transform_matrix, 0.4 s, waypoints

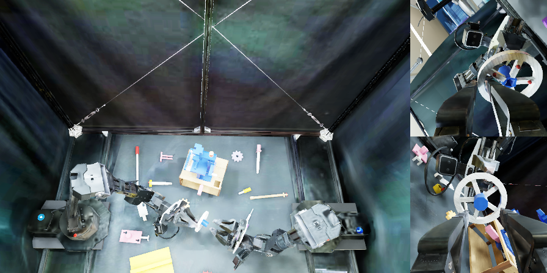R -21 -47 123, 32 94 7, 47 -23 85, 39. L -20 20 149, -52 -85 6, 54 -38 -75, 9. Camera -214 21 1231, 45 -3 -89, 0 -100 3
right matrix: -0.823 0.469 0.320 -0.021 0.239 -0.226 0.944 -0.047 0.515 0.854 0.074 0.123; gripper: 0.039
left matrix: -0.659 0.542 -0.522 -0.020 0.358 -0.384 -0.851 0.020 -0.662 -0.747 0.059 0.149; gripper: 0.009

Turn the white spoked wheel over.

right matrix: -0.826 0.464 0.319 -0.013 0.236 -0.228 0.945 -0.019 0.511 0.856 0.078 0.122; gripper: 0.040
left gripper: 0.000
